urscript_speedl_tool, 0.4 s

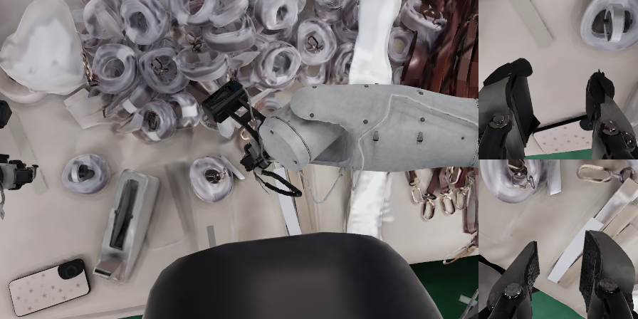R 30 827 172, -24 97 7, 73 13 67, 32. L -396 843 142, 0 97 24, 100 1 -5, 38. Camera 1007, 0 98 19, 100 0 0

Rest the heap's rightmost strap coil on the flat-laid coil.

halt
